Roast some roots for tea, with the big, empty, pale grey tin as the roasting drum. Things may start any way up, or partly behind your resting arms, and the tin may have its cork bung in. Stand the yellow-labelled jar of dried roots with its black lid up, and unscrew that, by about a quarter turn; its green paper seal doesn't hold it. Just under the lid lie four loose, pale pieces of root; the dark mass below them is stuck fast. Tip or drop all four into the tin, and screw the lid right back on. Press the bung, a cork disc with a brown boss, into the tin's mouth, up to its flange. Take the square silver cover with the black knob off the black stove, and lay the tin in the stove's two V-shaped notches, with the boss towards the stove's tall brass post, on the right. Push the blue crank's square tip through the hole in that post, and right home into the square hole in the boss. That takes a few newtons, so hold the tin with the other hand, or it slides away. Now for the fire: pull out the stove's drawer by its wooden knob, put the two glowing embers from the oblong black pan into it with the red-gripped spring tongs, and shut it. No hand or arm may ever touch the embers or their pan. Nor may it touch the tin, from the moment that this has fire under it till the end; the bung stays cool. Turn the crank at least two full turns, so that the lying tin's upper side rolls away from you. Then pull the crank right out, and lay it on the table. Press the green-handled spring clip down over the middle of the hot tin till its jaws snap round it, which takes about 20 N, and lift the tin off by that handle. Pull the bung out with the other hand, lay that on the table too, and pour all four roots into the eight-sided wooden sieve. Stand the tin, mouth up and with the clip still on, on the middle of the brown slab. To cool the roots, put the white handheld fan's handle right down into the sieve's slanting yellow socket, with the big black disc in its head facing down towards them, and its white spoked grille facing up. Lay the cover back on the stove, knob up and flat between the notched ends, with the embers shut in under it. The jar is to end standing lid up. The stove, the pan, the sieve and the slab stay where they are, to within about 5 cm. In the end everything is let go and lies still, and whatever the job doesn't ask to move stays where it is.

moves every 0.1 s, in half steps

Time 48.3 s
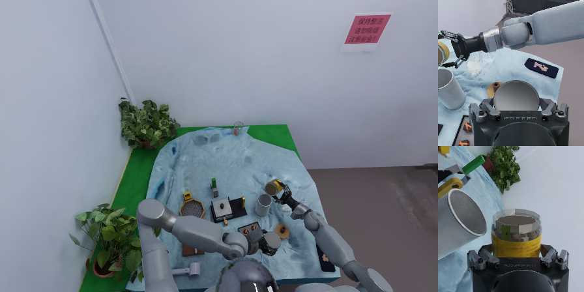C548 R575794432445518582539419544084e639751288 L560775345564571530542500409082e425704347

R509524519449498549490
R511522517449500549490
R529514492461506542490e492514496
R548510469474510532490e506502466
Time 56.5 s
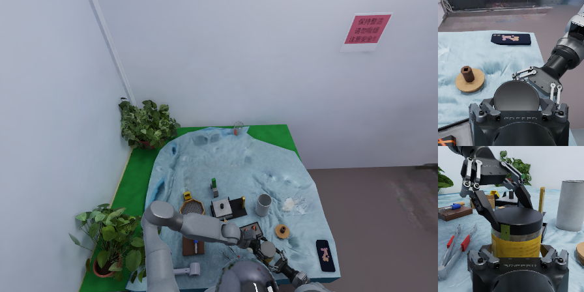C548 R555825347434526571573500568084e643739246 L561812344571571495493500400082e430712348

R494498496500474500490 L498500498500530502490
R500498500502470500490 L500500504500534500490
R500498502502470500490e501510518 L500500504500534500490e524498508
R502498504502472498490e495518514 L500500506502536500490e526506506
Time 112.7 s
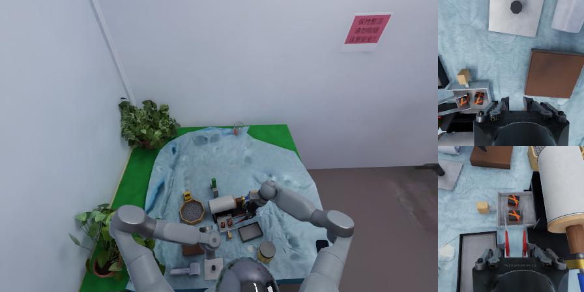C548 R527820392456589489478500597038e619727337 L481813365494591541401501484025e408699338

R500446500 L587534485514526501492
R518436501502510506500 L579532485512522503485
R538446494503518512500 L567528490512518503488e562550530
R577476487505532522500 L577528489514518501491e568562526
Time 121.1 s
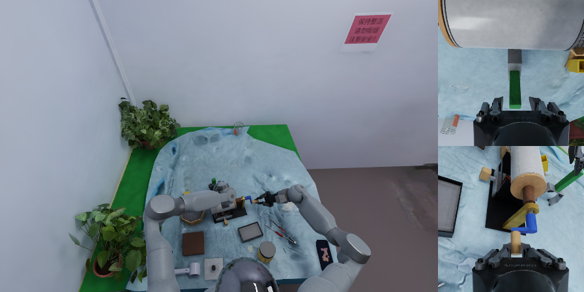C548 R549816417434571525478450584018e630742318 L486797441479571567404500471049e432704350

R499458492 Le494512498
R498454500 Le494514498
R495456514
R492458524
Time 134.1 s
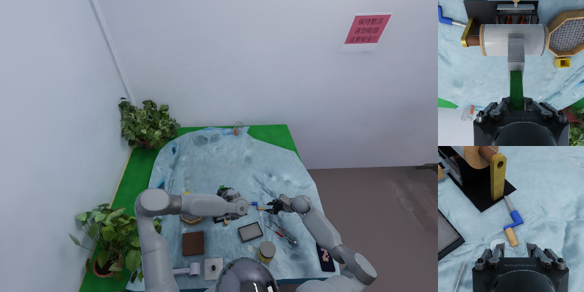C548 R566827412453581535545488588040e632753303 L498768413482570569403499475024e432680346

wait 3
L502508500
L502514502502500500490
L502524500
L500530498e518494503
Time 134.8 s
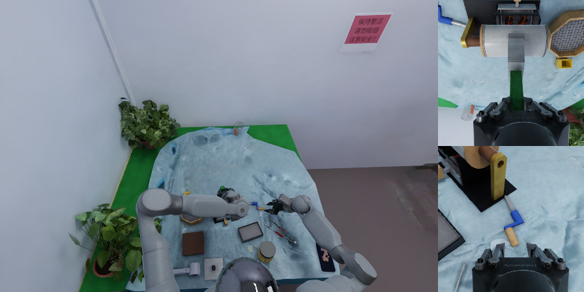C548 R566827412453581535545488588040e632753303 L499772413482570569403500474024e433680346

L500532498e518492503
L496524502
L498530498
L498536498
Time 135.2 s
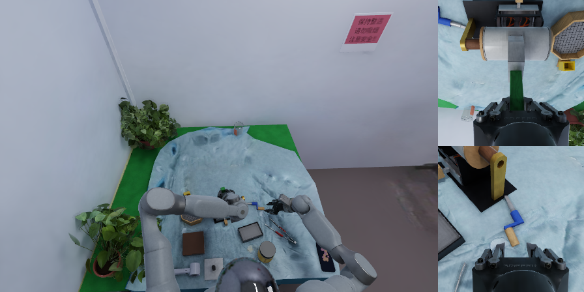C548 R566827412453581535545488588040e632753303 L499775415482569570403500475024e436680347

L496540494
L497542492
L497534490
L497528492
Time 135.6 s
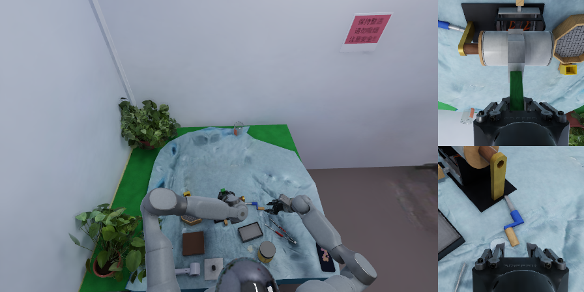C548 R566827412453581535545488588040e632753303 L499779415482569570403501475024e437683348

L496530494
L497532492
L497522492
L496520494
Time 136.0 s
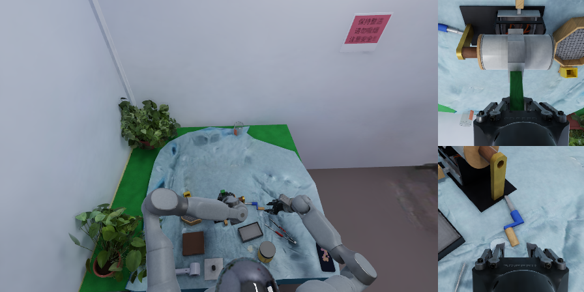C548 R566827412453581535545488588040e632753303 L499782414482569570403500474024e437684348

L498522494
L498524494
L498520496
L498514496
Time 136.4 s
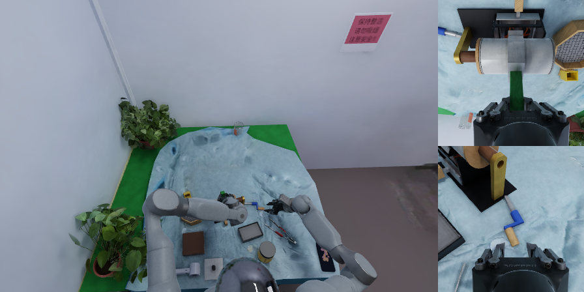C548 R566827412453581535545488588040e632753303 L498786414482569570403500474024e438686349

L500508496e496514502
L502504496e496512502
L500504496
L498504496
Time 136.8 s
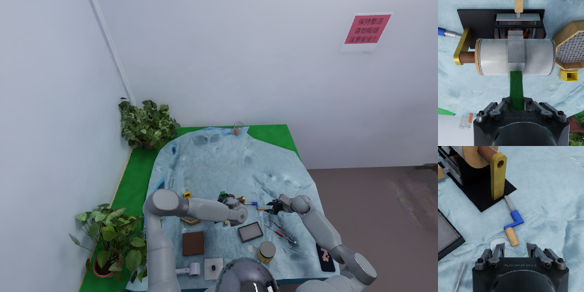C548 R566827412453581535545488588040e633753303 L499786414481569570403500474024e437687349

L498504496
L500504496
L500504496
L500504496
L500504496
L500504496
L500504496
L500504496
L500504496
L500504498
R476472496512486501500 L496480496
R452442491526470502500 L492458496
R437418486534458504506 L492438497498500498490
R433410486538454504506 L492428507500502496490
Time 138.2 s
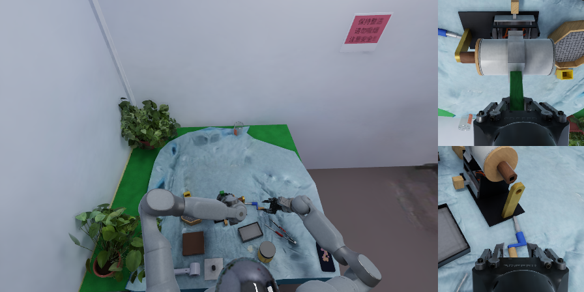C548 R556816410444573538525471593043e635750301 L497779412482572567403499475024e432684347

R433408488540454503508 L491446519487514485490
R433404488540456503505 L492470526472524474490
R433404486540456505508 L482474533464526466490
R433408486540458505506e496504506 L486472537462530462490
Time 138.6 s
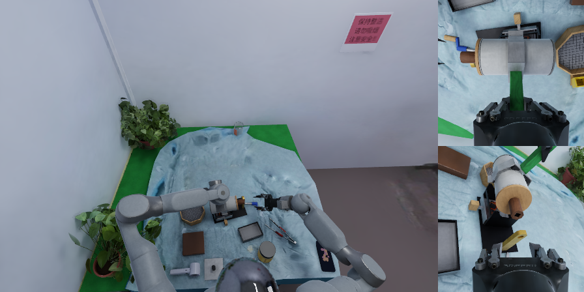C548 R544799408431562537500449586051e637748300 L497776413505585552401512491024e415683339

R435416486536460504500e489510511 L484476533481514477490
R431420482534462504500 L484482527500498494490
R460452491520478501500 L502494506
R486480497506494500500 L502494506
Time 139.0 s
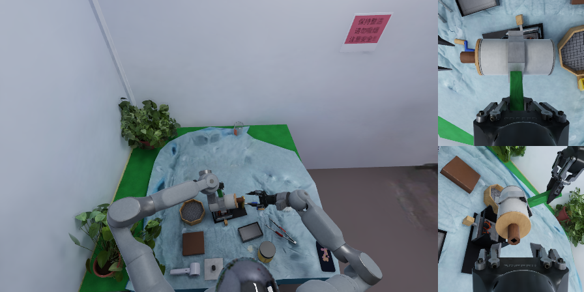C548 R532785405421553532482431570054e635749303 L495774417516589543402521495024e409684336

L502492506
L502492506
L502494506
L502494506
L500494506
L500494506
L500494506
R482510501492502501500 L500494506
R464522504482502501500 L500494506
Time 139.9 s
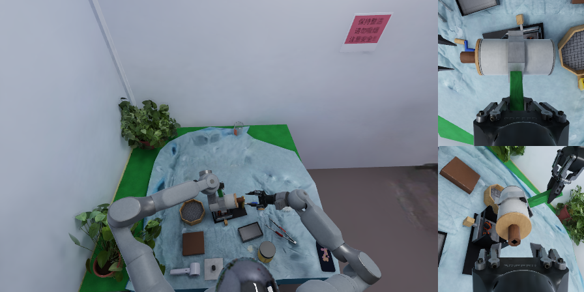C548 R532785405422554532483432572054e634749304 L495774417516588544402520495024e409684336

R453526507488500501500 L500494504
R457524513496500502500 L500494504
R473520508 L500496502
R484510507
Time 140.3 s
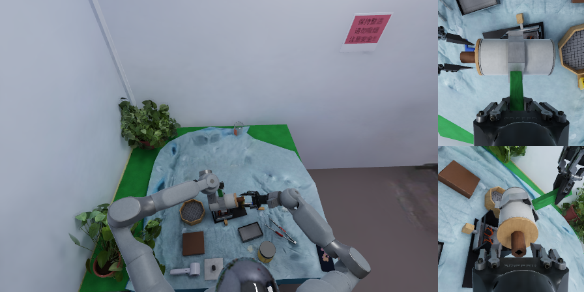C548 R523791407421555528483437576054e629753309 L495774417516588544402521495024e409684336

R494504506500502500460
R496502502500500500460
R498500500500500500460
R498500498500500500475
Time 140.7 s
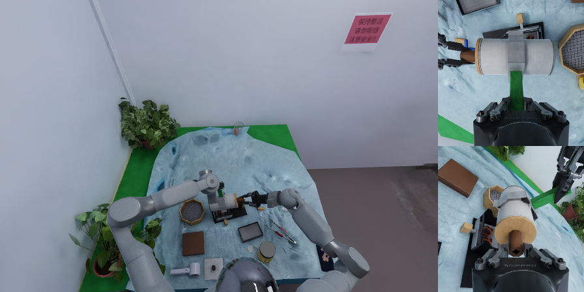C548 R523791407422555529484437576026e628754309 L495773417516588544402521495024e409684336

R498502498500500500475
R498502498500498500475
R514498499
R528496500
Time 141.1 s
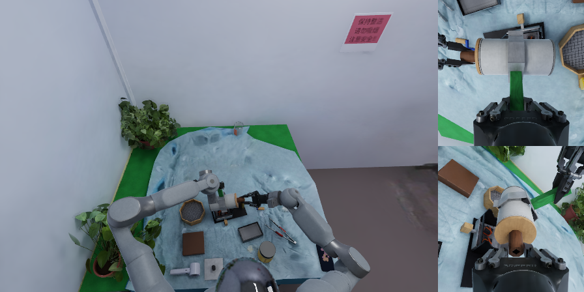C548 R523791407421555529483437576026e629753309 L495773417517588544402521495024e409684336

R540494501
R542494503 L496500502
R543496511501498490490
R545496521503496482490
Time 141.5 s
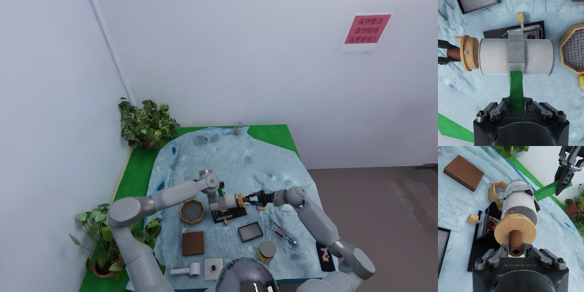C548 R533790408424559527479438575026e631750309 L495773418517588545402521495024e409684336

R545496543510492465490e485484541
R547506555513488451490e472480560
R537514573516486445490 L454510505506510500490
R543534583516486437490 L409516514512518501490
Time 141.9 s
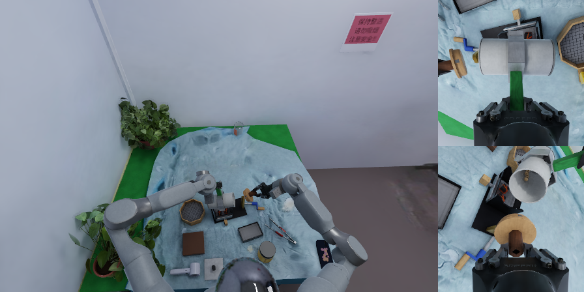C548 R543793418445578529454443568026e627746319 L493773418519587546402521500024e406684334

R535550584516486433490 L373524514514518501490
R527558584514484433490 L379520510516522499490
R517564579512484435490 L375522508514522499490e413548410
R515566577514486433490 L373524508514520499490e425550411
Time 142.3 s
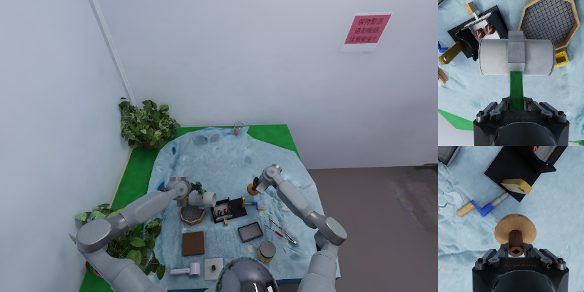C548 R551806438491593537421471554026e609741337 L463777423527580554404519520024e386692315

R513568573512486433490 L373522510514518497490
R510568569512486435490 L371520510512518495490
R507570545507490458490 L367524512512518495490
R503574518501496480490 L363526515512518495490
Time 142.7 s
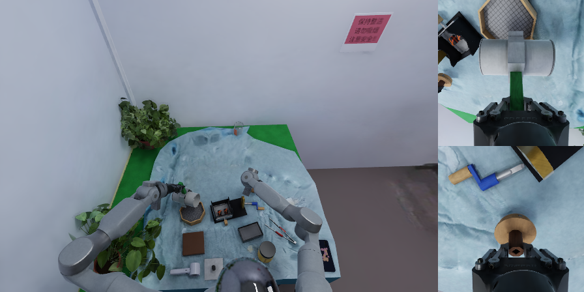C548 R552818450519587544411497546026e592740347 L441780425537573557408519536024e377697301

R514554507501500492490 L373526516512514497490
R504536496 L381526518512510497490
R502522498 L431518512506506498490
R500522500 L468510504
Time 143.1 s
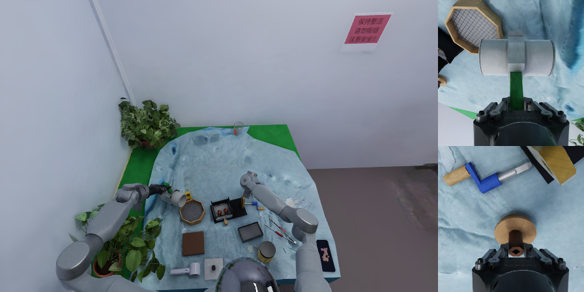C548 R554826451523586545411499546026e589743347 L419784428544568559412517545024e375700298

R498516498e494496504
R500506498 L504498500
L504498500
L504498500
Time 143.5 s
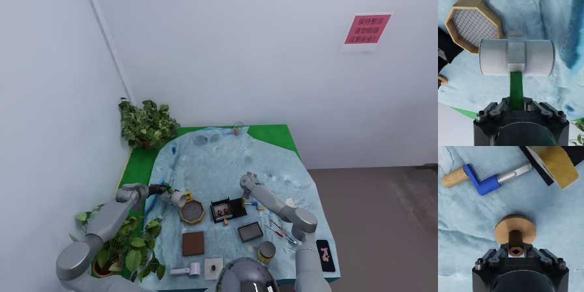C548 R554827451523586545411500546026e588742347 L420784428544568559413518545024e375700297

L504498500
L504498500
L504498500
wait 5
R500502498500500498530 L517500491507500512490
R500502498500500498530 L535502482514500527490
R500500498500500500525 L554500471516502529490
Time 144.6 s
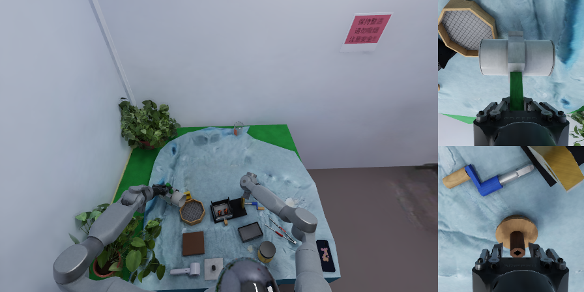C548 R554828450523587544411500546050e588742347 L423784426534569564411502545024e375700295

R496496502500500500509 L558502470514502529490
R491478491 L554502469514500529490
R485458481 L556504467514502531490
R479444483 L556508465514502531490
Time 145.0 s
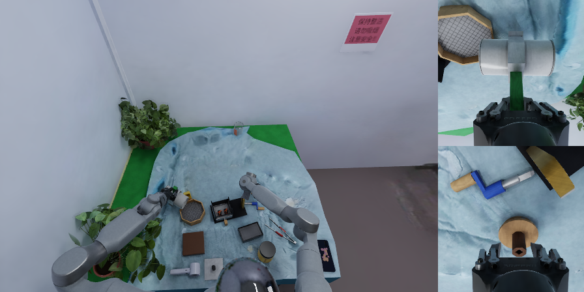C548 R553824447524587543411502546055e590742347 L432783422517567572413476543024e374700295

R479442483 L558510466514502531490
R485462491 L560514464514502531490
R490482501 L558514466514502531490e515516541
R496492504e502482506 L556514465514502529490e521520547
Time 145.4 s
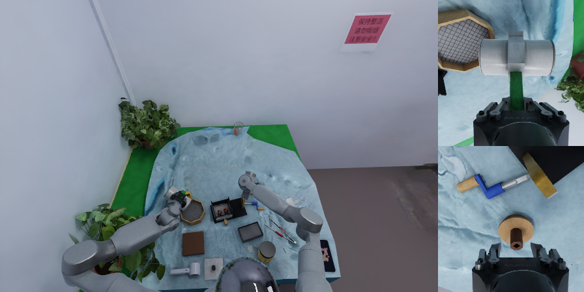C548 R551819445523587544411501546055e593740347 L442784417502560580421452538024e378701302

R498492504e501480508 L554512469514502529490
R500490506 L550512471512502529490
R498494504 L546514471510502527490
R498494502 L525512480505502516490
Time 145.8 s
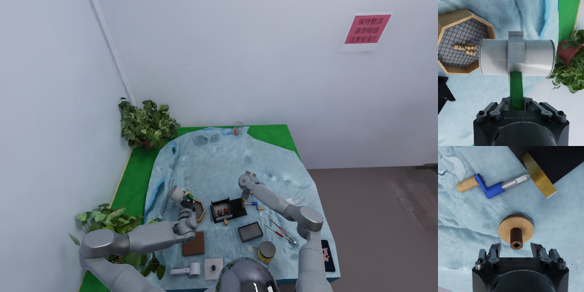C548 R551819445523587544411501546055e593738347 L452785412492552585433434534024e384704314

R498494502 L509510491
R496494502 L494504500
R496494502 L494504500
R496494504 L494478494500498494490
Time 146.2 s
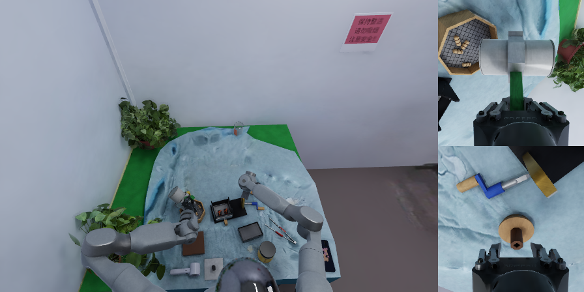C548 R552818445523587544411501546055e593738347 L452786411492552585433434534024e384705314

R496494504 L493454488499496488490
R496494502 L491460477500492470490
R496494502e500484506 L494484468499488456490
R496494502e499482508 L485504449494486443490
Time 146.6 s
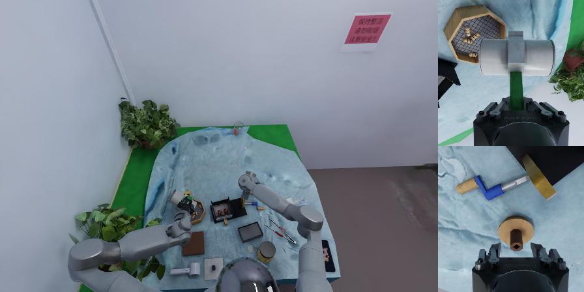C548 R551819445523587544411501546055e593737348 L451780406500554584416454530024e377704301

R500492506 L488500441494486433490
R496494504 L482500437496484432490
R496494504 L484500437496484432490
R496494504 L482502437494484432490
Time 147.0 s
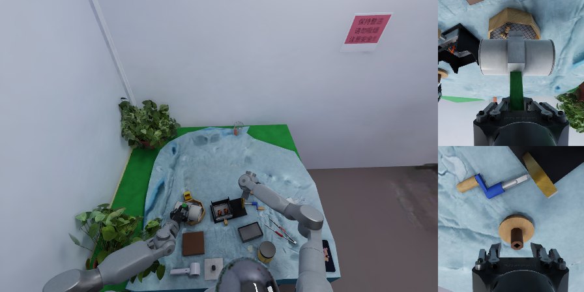C548 R552819445524587544411501546055e594736348 L448780393519552583402503521024e370706276

R496494504 L478502436496484432490
R494494504e500484506 L478506436496486432490
R496494504e500482506 L478512438496486432490
R500492504 L475520444498486432490
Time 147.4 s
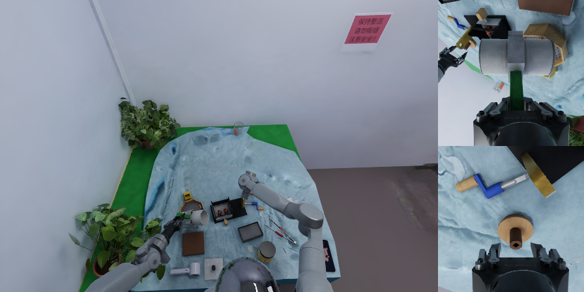C548 R551818445523587544411501546055e594734349 L446780381536538585416552512024e370705256

R498496502 L475532444498486434490
L472548442494484433490e499486516
R498496502 L472558440494484433490e495494548
R498496502 L472564436494486435490
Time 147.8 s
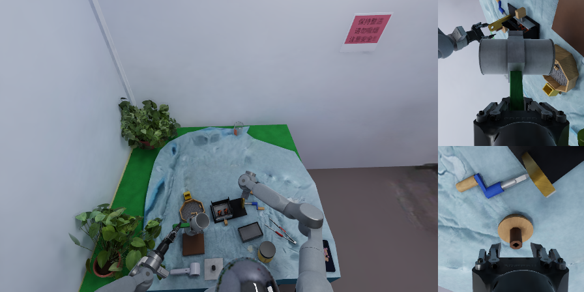C548 R551818445523587544411501546055e594734349 L442786371541521589447585504024e370703258

R498496502 L468568432494486435490
L456572431496488438490
Re500484506 L450576433498492440490
Re502484506 L459582455498496464490
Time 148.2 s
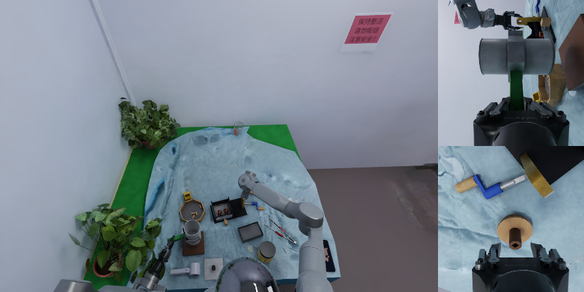C548 R551818445523587544411500546055e593733349 L435797358539502592495600500024e371713278

R502496502 L477584477499500488490e519574547
L489546491e509542511
L490516497
L496498502
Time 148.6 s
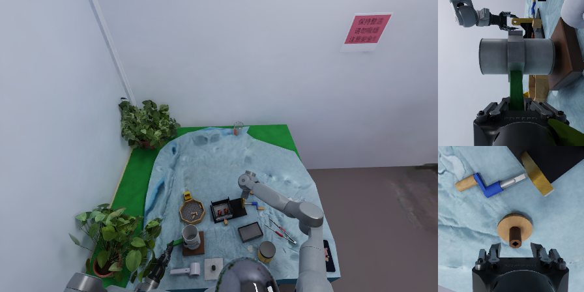C548 R551818445523586544411500546055e593732350 L432808356539500592500600500024e373722284

hold
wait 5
L498506498
L498510498500498500490
L502516498500498502490
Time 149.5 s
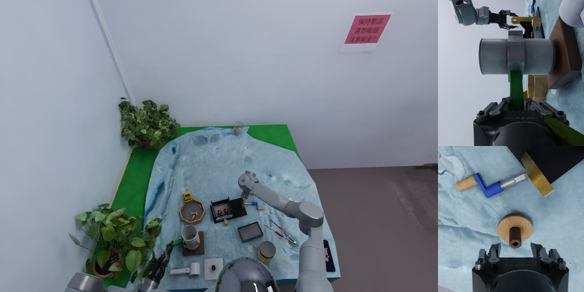C548 R551818445523587544411500546055e594732350 L432809355538500592500600500024e373723284

L504514500502498502490
L502514500e501516484
L502512500e497512478
L496508500
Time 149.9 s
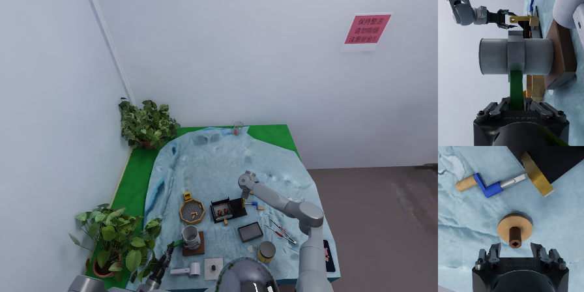C548 R551818445523587544411500546055e594732350 L432811355537499593500600501024e374726283

L498504500
L498504498498500500527
L500504498498500500527
L500504498500500502523
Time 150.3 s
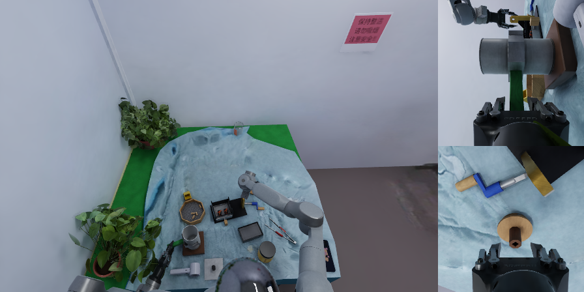C548 R551818445523586544411500546055e594732350 L432811356537499593500600501045e373726283

L500504498500500502508
L488504467
L476504434
L488512431480496503500e483462449
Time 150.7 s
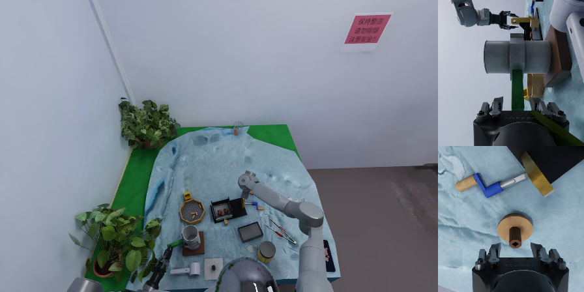C548 R551818445523586544411500546055e594732350 L429811348537502593499600498049e373724280

L511512447464494504500e478434438
L538508470452486499500
L555520481444480496500
L561518492442478494500
